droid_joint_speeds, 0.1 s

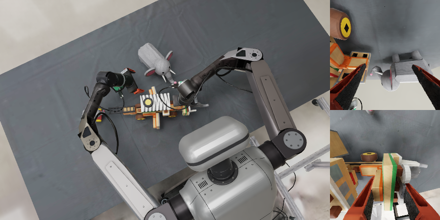R joints 29 159 -60 -14 -93 123, 345 -70 115, 1 -1 -100, -42 -91 0, 47. L joints -30 164 -118 -15 60 -125, 558 61 105, 0 -52 -86, 100 -5 3, 99. Camera 151 139 1281, 18 -10 -98, -49 -87 0

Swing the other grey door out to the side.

[0.00, 0.00, 0.00, 0.00, 0.00, 0.00, 0.65, 0.09, 0.06, -0.04, 0.04, -0.08, 0.02, 0.00]
